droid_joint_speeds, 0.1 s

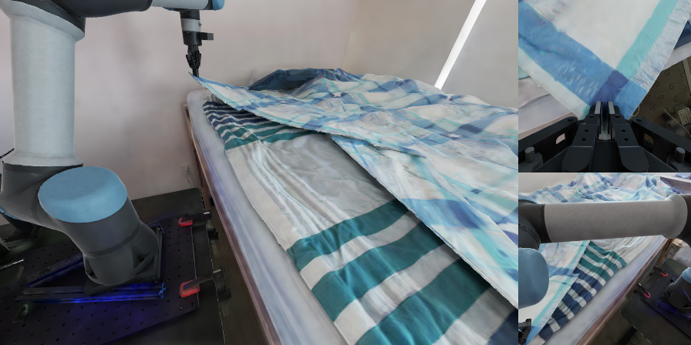R joints -126 -62 58 -85 -86 78, 645 -277 335, 3 6 -100, -91 41 0, 6. Camera -380 -212 466, 77 -29 -57, -34 -94 1

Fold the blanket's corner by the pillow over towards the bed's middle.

[-0.01, 0.46, -0.31, -0.35, 0.65, 0.70, 1.00]
